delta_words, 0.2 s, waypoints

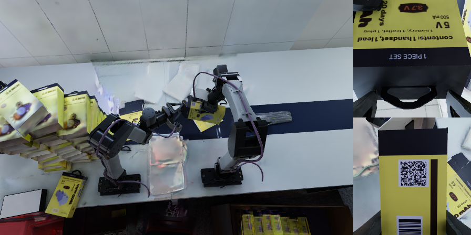R 115 767 449, -42 90 5, 19 3 98, 44. L 10 802 462, 83 9 54, -9 100 -3, 67. Camera 968, -1 89 46, 100 1 0

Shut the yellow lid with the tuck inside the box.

R close 11 L right 3 up 2 away 5 tipright 1 open 1
